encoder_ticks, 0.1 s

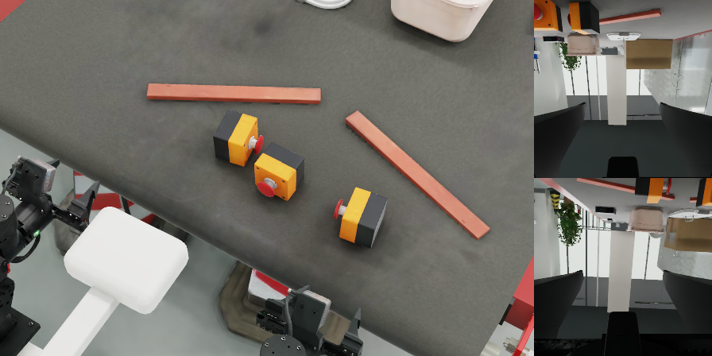R joints -2 18 1 8 -4 -4, 261 -244 194, 98 3 -18, -4 100 -7, 84. L joints -1 4 0 -1 -1 1, 247 245 196, 99 0 -12, 0 100 0, 84. Camera -297 -466 1350, 50 30 -81, 52 -86 0
2021,2252,2062,2142,2002,2005,84,2042,2094,2047,2041,2040,2059,84

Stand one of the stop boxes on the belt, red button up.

2028,2443,2100,2268,1976,1935,84,2042,2094,2047,2041,2040,2059,84
